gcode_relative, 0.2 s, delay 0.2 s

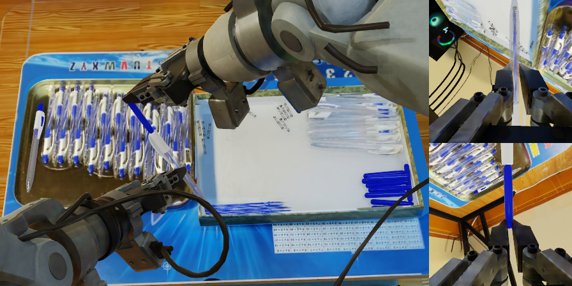R 581 81 204, 13 71 -69, -90 38 22, 6. L 526 25 109, 68 -50 -53, 10 79 -61, 9. Camera 88 -18 916, 51 0 -86, -1 -100 0

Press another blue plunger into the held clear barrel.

T1 G91 G1 X0.1 Y-1.0 Z-0.7 A0.0 B0.0 C0.0 S0.0
T2 G91 G1 X0.0 Y0.0 Z0.0 A0.0 B0.0 C0.0 S0.0
